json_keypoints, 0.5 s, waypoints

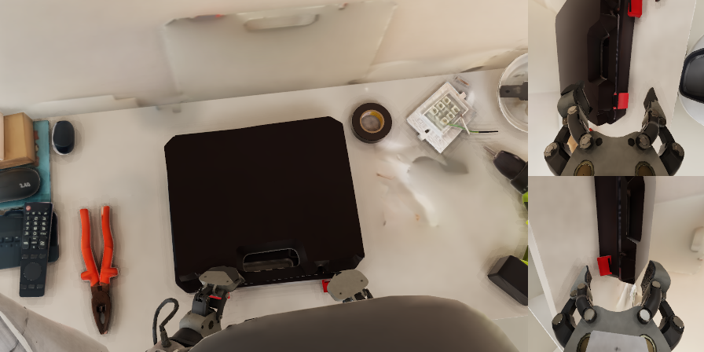R 226 -101 58, 79 45 -42, 47 -1 88, 93. L 232 61 73, 53 -55 -64, -80 -6 -60, 95. Camera 189 20 1020, 24 -3 -97, -11 -99 0
{"right": {"points": [131.6, -155.3, 107.8, 199.6, -100.4, 8.0, 252.8, -101.3, 107.8]}, "left": {"points": [168.6, 127.5, 150.6, 186.2, 57.8, 38.7, 277.6, 64.2, 108.1]}}

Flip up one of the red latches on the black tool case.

{"right": {"points": [131.5, -155.4, 107.7, 199.4, -100.5, 7.7, 252.8, -101.3, 107.9]}, "left": {"points": [141.5, 143.8, 116.9, 203.2, 85.2, 14.6, 261.5, 86.4, 113.8]}}
